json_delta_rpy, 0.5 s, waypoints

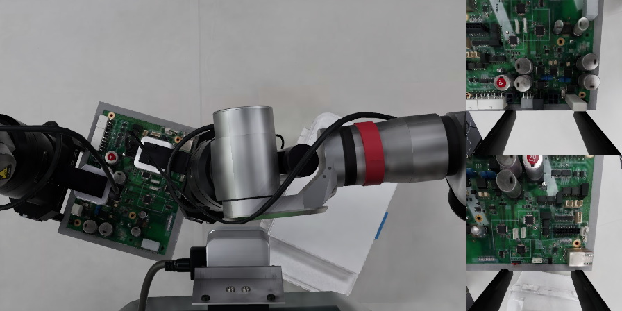R 245 38 177, 7 24 -97, 95 -32 -1, 86. L 250 230 185, -8 -23 -97, -95 31 1, 87. Camera 124 2 1175, 15 -1 -99, -4 -100 0

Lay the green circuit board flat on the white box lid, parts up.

{"right": {"position": {"x": 6.6, "y": -39.9, "z": 9.6}, "rotation": {"roll": 3.0, "pitch": -0.6, "yaw": 0.0}, "grip": 1.00}, "left": {"position": {"x": -4.9, "y": -70.8, "z": 4.8}, "rotation": {"roll": -2.2, "pitch": 0.2, "yaw": -1.2}, "grip": 0.99}}
